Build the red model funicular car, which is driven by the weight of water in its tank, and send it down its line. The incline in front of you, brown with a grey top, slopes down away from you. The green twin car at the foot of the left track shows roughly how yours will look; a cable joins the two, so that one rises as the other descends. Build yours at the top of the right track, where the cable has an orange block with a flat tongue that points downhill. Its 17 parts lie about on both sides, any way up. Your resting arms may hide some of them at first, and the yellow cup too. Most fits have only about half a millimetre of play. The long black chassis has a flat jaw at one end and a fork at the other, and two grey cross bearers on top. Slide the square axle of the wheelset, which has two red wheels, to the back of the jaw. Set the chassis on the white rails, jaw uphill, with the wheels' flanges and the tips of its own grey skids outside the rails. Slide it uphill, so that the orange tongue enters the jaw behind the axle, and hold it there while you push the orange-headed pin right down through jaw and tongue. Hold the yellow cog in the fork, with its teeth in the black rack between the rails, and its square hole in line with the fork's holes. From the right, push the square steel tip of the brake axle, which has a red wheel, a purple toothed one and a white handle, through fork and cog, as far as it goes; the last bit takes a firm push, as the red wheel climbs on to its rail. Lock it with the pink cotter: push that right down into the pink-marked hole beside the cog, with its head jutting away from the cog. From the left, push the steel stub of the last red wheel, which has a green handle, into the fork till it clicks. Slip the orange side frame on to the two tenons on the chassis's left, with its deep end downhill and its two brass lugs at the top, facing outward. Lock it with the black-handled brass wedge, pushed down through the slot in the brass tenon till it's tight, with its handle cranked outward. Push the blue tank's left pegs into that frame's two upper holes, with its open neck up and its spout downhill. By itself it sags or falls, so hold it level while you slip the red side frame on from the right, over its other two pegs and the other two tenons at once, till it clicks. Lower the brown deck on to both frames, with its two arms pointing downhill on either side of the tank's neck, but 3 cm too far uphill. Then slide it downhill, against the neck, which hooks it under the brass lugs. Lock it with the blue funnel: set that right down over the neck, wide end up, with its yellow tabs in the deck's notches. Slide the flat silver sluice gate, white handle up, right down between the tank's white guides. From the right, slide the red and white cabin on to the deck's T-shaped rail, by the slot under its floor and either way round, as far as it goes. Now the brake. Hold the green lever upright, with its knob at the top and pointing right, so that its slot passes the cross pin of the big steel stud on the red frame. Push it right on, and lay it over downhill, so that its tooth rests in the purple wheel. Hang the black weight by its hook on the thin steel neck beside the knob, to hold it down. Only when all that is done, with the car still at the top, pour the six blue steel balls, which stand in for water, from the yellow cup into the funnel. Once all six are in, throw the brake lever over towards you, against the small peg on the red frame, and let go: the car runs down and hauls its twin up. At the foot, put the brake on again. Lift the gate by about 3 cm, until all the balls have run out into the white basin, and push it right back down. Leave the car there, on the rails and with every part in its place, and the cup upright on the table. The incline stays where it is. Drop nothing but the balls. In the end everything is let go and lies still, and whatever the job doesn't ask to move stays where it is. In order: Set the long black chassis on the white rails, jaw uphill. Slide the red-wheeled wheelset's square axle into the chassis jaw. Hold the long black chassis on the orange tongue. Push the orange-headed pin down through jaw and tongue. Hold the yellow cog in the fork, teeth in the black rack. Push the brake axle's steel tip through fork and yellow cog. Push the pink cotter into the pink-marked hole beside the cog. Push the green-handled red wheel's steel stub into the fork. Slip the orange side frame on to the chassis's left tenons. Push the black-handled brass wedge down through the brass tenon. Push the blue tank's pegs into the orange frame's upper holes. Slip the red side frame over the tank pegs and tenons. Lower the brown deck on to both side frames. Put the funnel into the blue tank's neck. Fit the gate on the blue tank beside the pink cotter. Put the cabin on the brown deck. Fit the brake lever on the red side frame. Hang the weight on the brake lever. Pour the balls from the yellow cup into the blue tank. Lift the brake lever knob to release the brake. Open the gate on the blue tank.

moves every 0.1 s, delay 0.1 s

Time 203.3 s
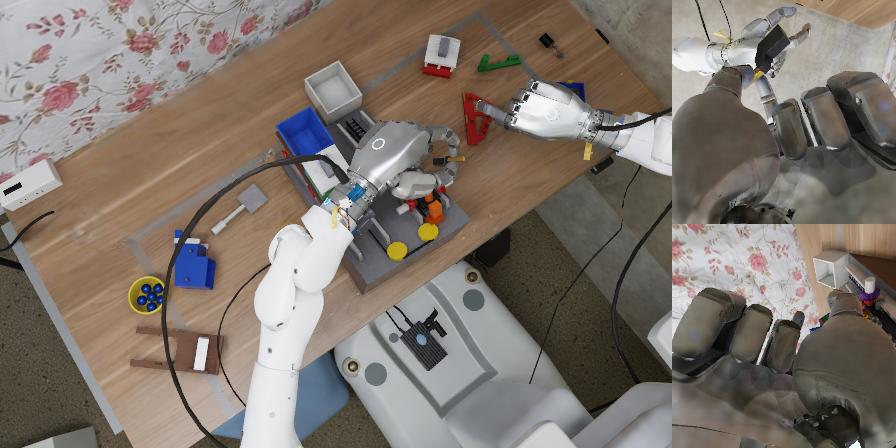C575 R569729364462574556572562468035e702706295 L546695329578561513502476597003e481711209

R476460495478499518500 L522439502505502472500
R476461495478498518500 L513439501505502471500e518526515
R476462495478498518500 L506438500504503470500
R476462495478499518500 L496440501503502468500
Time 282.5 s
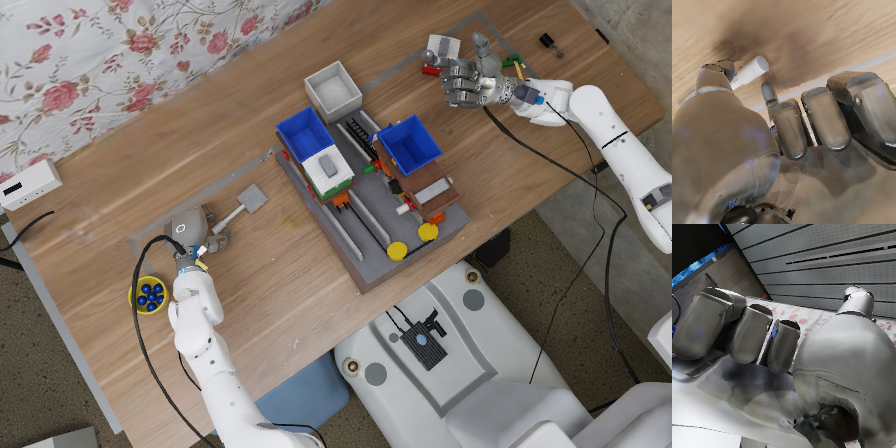C575 R549708381468408478592464518067e650736315 L433800327514598515431498572035e483712220

L500506500
L500505500500500500489
L501503501500500500489
L501502501500500500485
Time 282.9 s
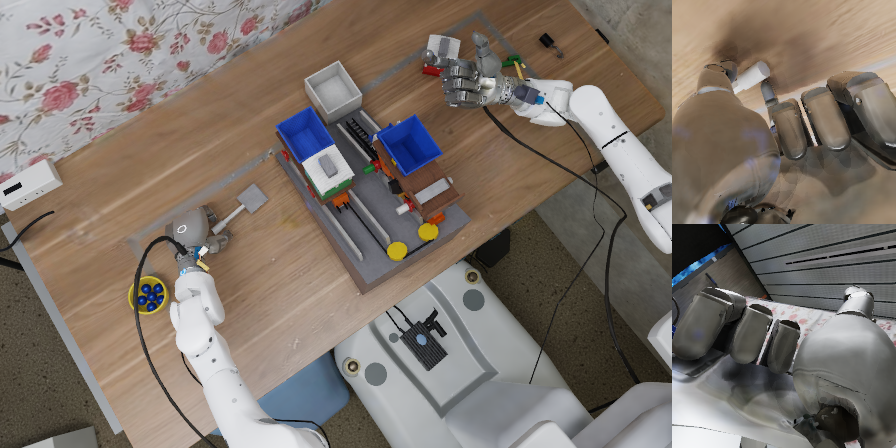C575 R549708381468408478592464518067e650736315 L433802327514598516431498572028e483713221

L501502501500500500490
L500502500499500500482
L500501500499500500486
L500501499499500500490
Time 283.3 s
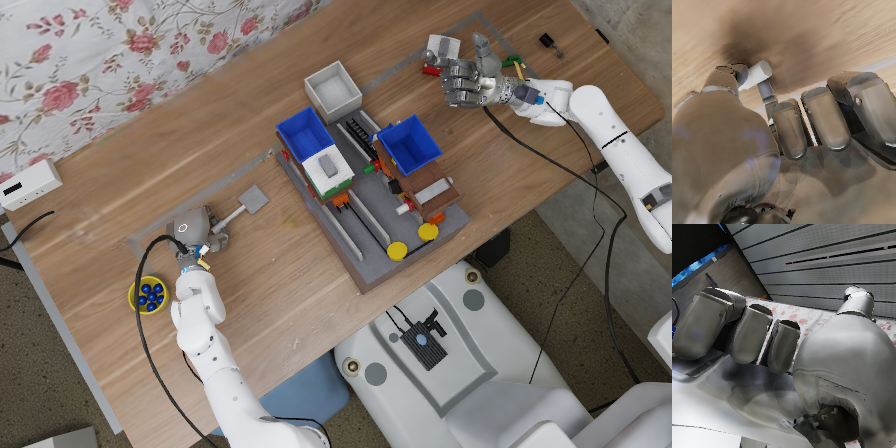C575 R549708381468408478592464518067e650736315 L433802328514598516431498572013e483713222

L500502499500500500490
L500502499500500500490
L500493499
L500484499
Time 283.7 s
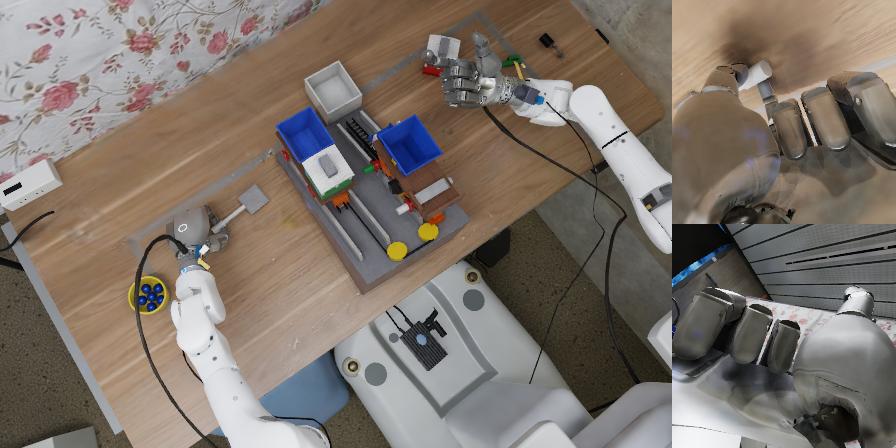C575 R549708381468408478592464518067e650736315 L433802328514598515431499573013e483712220

L500472500
L499465500
L499476501
L499490501
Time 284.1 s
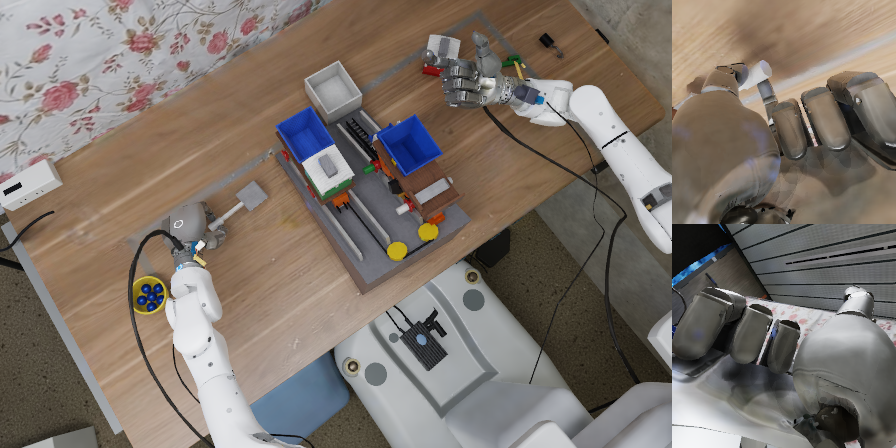C575 R549708381468408478592464518067e650736315 L433793327514598515431499572013e481709215

hold
hold
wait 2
L500493500500501501490
L501487502500502502490
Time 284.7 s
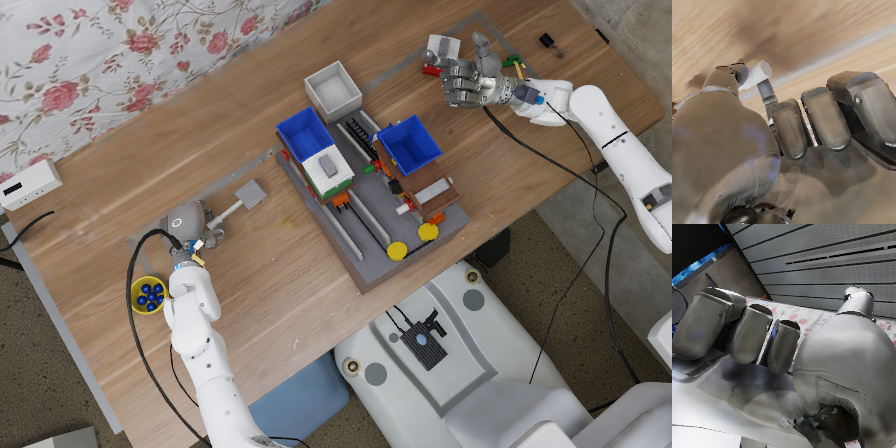C575 R549708381468408478592464518067e650736315 L433791328514598515431498573013e480708214

L500473505501505506490
L500461507502507509490
L500445510503509512490
L501436511503511514490
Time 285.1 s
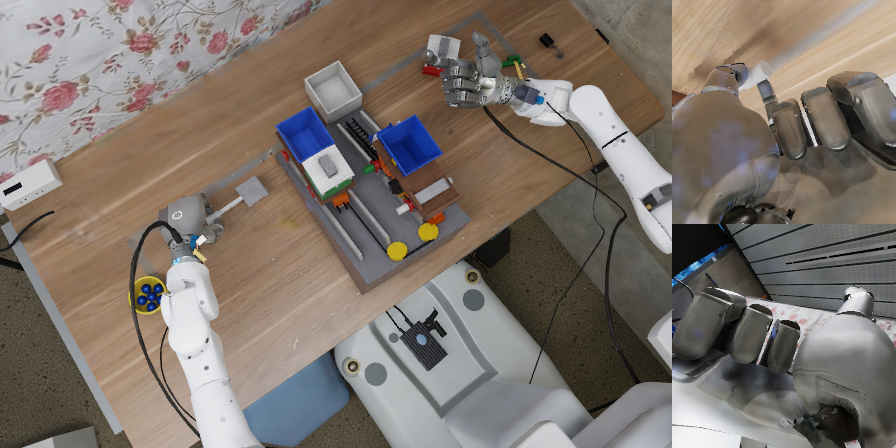C575 R549708381468408478592464518067e650736315 L434778329504599515439491579013e478703209

L503431513504512515490
L503430513504512516490
L506431513504513516490
L507430513504514517490
